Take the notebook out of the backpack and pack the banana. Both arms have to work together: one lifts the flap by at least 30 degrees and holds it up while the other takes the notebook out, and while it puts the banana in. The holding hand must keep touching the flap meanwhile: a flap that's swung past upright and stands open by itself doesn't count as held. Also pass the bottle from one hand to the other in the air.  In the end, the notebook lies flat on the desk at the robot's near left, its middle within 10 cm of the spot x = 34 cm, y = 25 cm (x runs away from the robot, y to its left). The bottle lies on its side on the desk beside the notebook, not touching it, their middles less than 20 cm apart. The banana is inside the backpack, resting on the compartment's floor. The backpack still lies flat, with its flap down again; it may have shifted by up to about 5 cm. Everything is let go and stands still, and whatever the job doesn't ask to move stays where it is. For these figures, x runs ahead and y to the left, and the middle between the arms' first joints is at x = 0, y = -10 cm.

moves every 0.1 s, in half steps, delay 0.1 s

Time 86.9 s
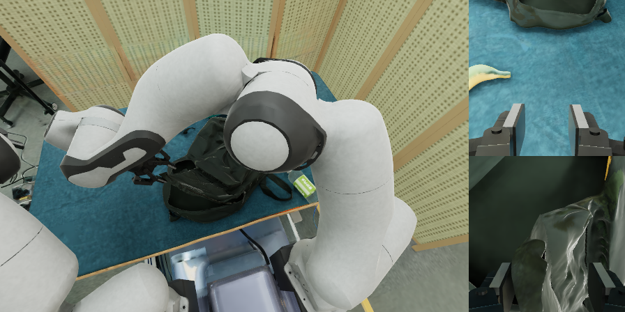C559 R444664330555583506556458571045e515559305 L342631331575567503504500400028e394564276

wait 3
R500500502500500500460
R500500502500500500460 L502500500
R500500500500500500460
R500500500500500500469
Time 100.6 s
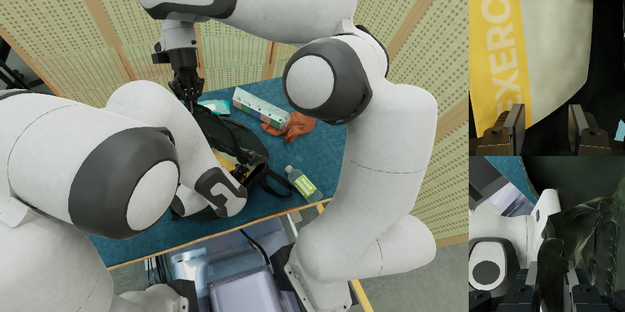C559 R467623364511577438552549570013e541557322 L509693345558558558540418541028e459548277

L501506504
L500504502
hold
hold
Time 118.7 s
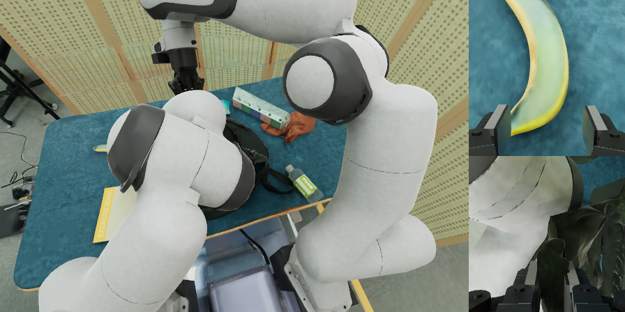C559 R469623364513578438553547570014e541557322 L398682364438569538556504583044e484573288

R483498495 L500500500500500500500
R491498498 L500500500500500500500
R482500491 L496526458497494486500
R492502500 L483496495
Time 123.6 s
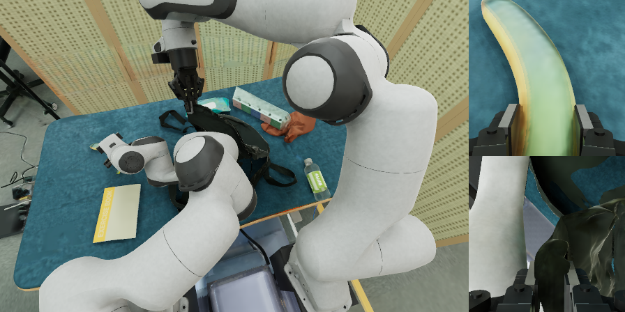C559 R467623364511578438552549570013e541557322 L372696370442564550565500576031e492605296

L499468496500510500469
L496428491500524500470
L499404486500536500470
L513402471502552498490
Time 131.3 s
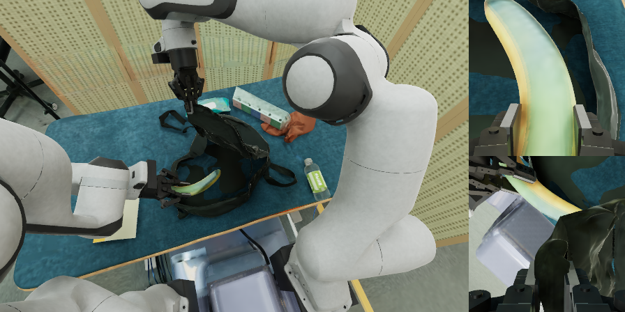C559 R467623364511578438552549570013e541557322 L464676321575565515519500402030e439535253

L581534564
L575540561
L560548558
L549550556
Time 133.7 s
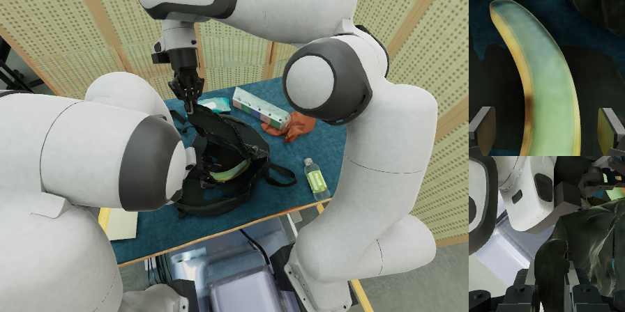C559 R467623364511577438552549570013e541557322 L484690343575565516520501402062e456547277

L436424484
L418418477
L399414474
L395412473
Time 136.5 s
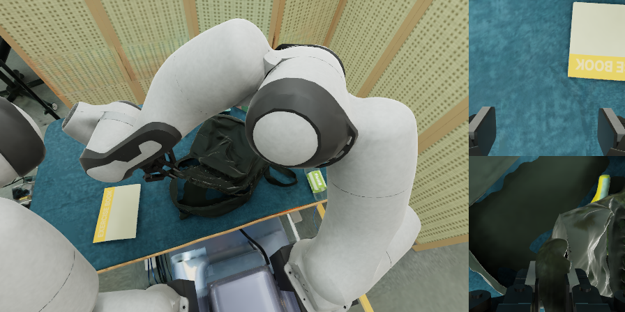C559 R449664331548588502556468577013e522553303 L347632334542590510521501402062e422544270

hold
hold
hold
hold
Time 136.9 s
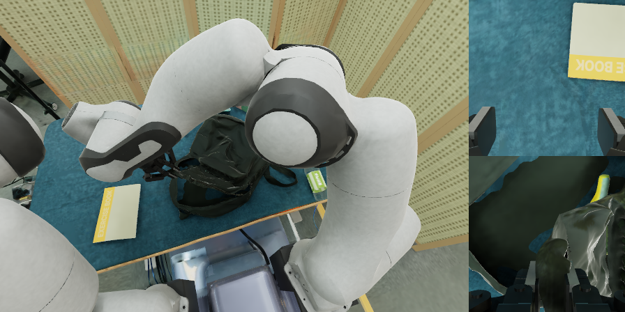C559 R449664331548588502555468577013e522553303 L347631334542590510521501402062e422544270

hold
hold
hold
R500502498505500493532
R499506496510500486532
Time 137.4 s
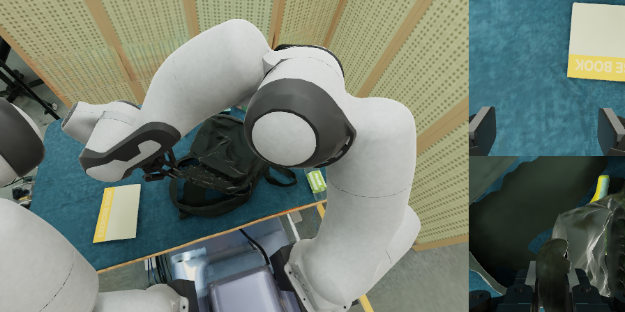C559 R449664331549587503555467577014e520554304 L347631334542590510521501402062e422544270

R497510494514500479531
R495512493516502477522
R495510497516502475513
R495510495514502475500
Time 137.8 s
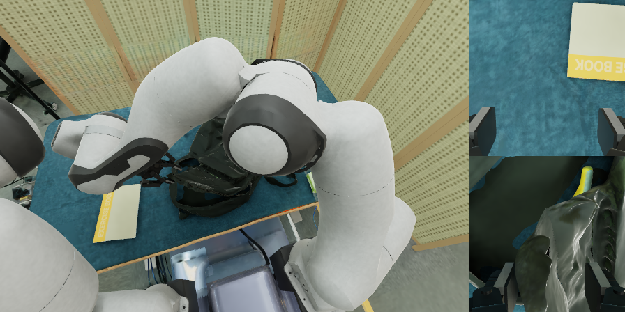C559 R449666330563577512547450572045e512561303 L347632334542590510521501402062e422544270

R495512493516506477500
R494516491516510479500
R491524485517518482500
R489530484516526489500
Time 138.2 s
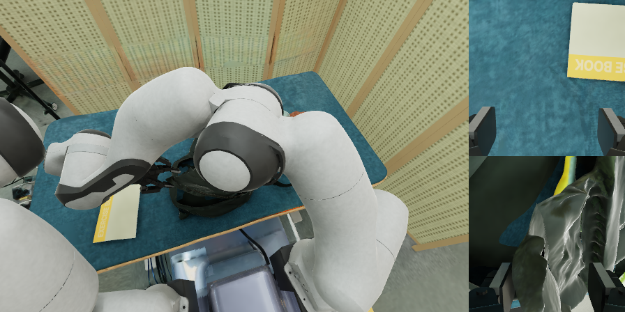C559 R448670327575564516543434562045e502571302 L347632334542590510521501402062e422544270

R489532484517528493500
R491530483520528496500
R491530485525520501500
R494530489528512507500
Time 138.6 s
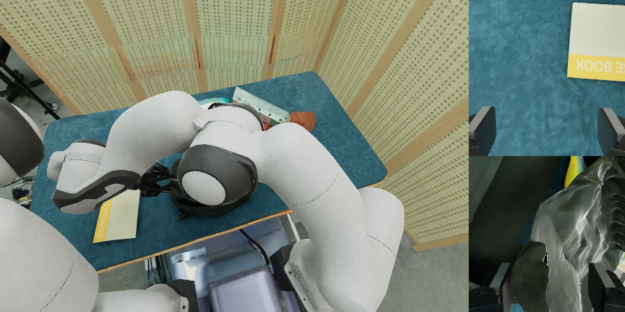C559 R446677325579560511551425542045e496580300 L347631334542590510521501402062e422544270

R497530493528506509500
R500530492528504509500
R495528493526504509500
R486524490524504508500
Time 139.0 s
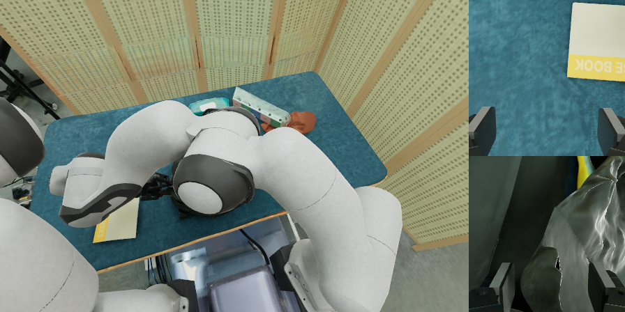C559 R444683323576561521557421524045e493581297 L347631334542590510521501402062e422544270

R469512488515504503500
R457506486
R457482488499502504500
R466462490496502511500
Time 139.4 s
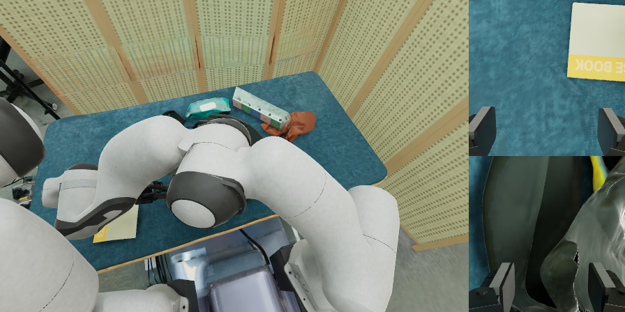C559 R436684321575562524559421519045e492582294 L347631334542590510521501402062e422544270

R485424495492502520500
R500400498489500529500
R538408519491502528500
R566430534491504526500
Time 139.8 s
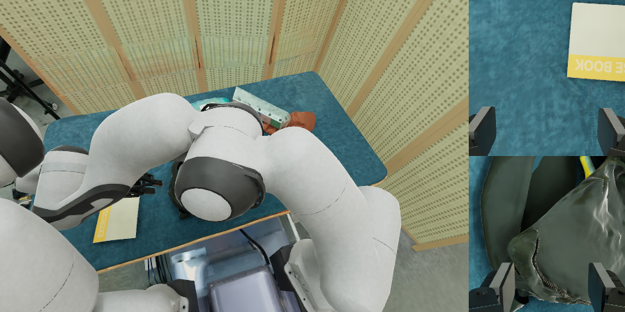C559 R435665322563575520572434522045e501568295 L347631334542590510521501402062e422544270

R596470555492504522500
R610482566494504520500
R621482568495504517500
R614482566494504520500
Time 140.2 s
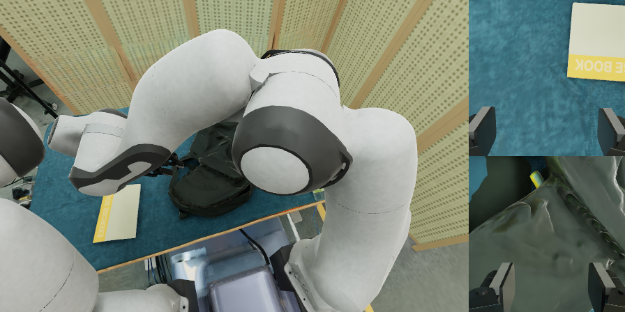C559 R456659336553584515581445522045e522548294 L347631334542590510521501402062e422544270

R618484561494504520500
R624488554496504519500
R628496543496504519500
R631498534496504519500
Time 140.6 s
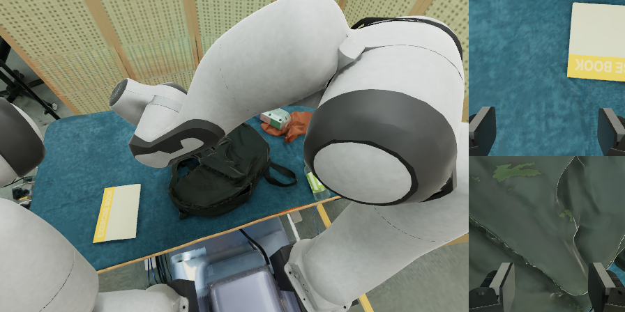C559 R481655349542590511588457522045e541537285 L347631334542590510521501402062e422544270

R635502523494504520500
R635506515494502520500
R636512500496502519500
R637514494496504519500
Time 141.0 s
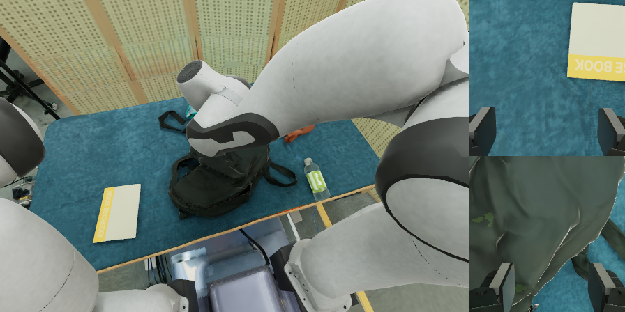C559 R509656354530595506593470522045e554533271 L347631334542590510521501402062e422544270

R636516486496504519500
R634516487496502519500
R633518485497502519500
R635520484497504519500
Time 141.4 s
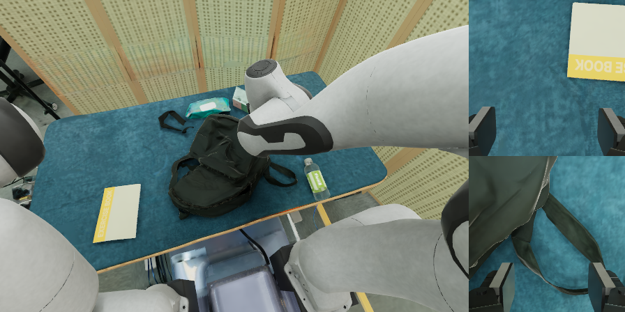C559 R538659352517598502596482521045e564532259 L347631334542590510521501402062e422544270

R636518486496502519500
R634518487495502517500
R624516488497502515500
R614516488497502515500
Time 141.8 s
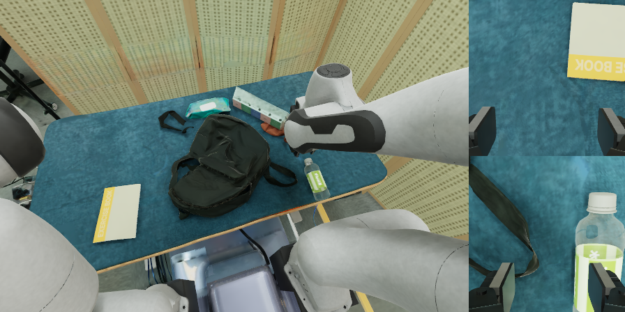C559 R566662349506600498598495520045e570533253 L347631334542590510521501402062e422544270

R580510491498502513500
R552508496500502508500
R514504499
R502504498
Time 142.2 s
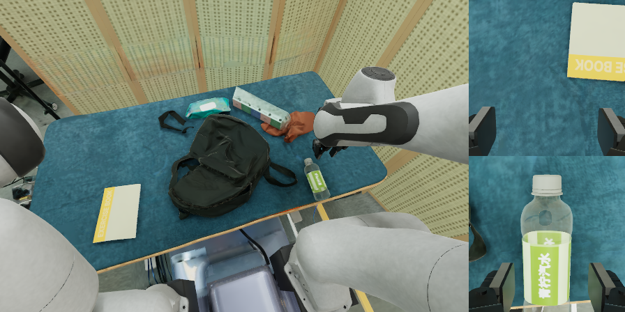C559 R578664348500600498598501519045e572534253 L347631334542590510521501402062e422544270

hold
hold
hold
hold
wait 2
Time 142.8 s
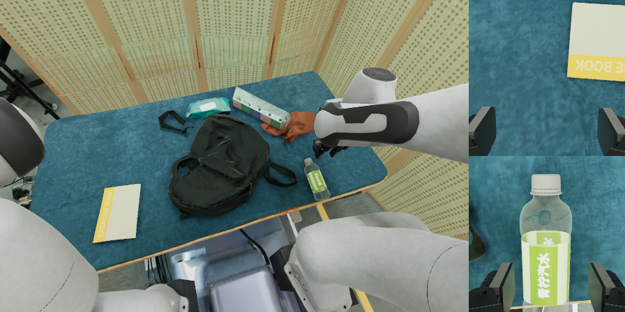C559 R578664348499600498598501519045e572534253 L347632334542590510521501402062e422544270

hold
hold
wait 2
R500518500500500500540
R498534500500500500540
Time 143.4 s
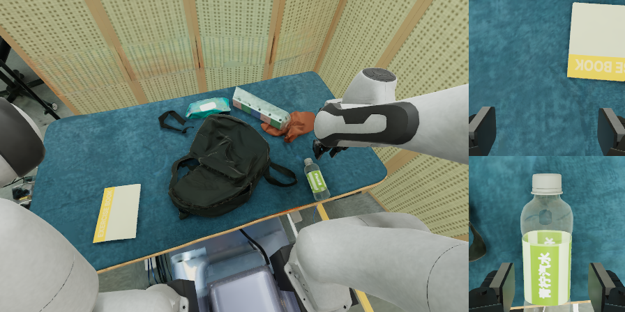C559 R578664348499600498598501518049e572533256 L347632334542590510521501402062e422544270

R496570503502498500536
R495590507502498500527
R497598505502498500519
R497590507502498500510
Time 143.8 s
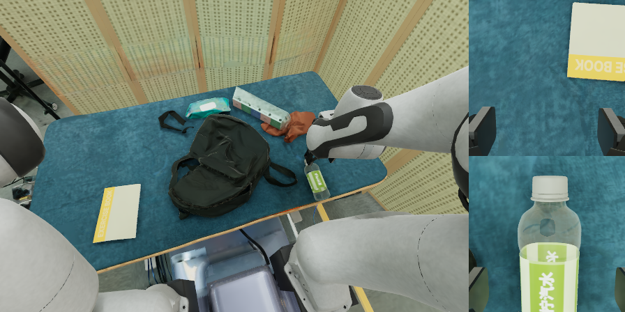C559 R577681348500600498598501519084e569533271 L347632334542590510521501402062e422544270

R499570506
R501560504
R503546506
R501540506
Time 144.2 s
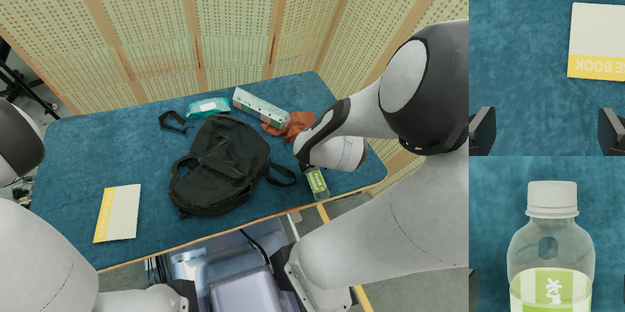C559 R577694348500600499598501520085e564536290 L347632334542590510521501402062e422544270

R499522504
R500506502
R502496502
hold
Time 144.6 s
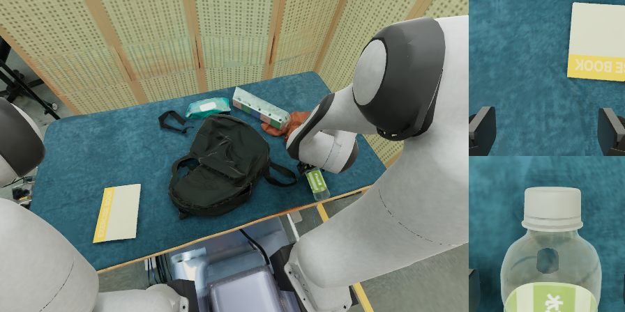C559 R577696349500600500598501520085e561537296 L347632334542590510521501402062e422544270

hold
hold
hold
R500500502500500500460 L500502500498500502523
